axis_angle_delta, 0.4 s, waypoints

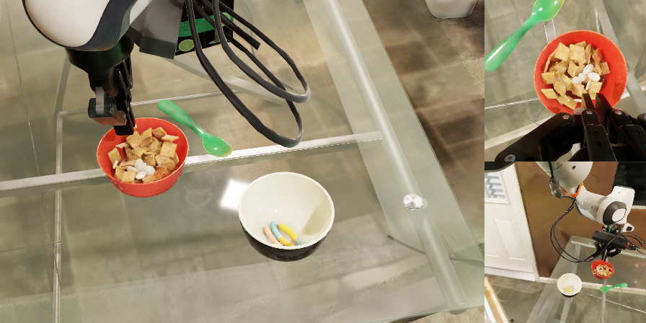R 609 -144 104, -11 -4 -99, -26 96 -1, 10. Camera 279 406 721, 21 -64 -74, -95 -31 0

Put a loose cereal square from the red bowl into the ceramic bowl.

position: 0.9 -0.5 -2.3; rotation: -0.61 0.67 -0.43 21.5; gripper: 1.0
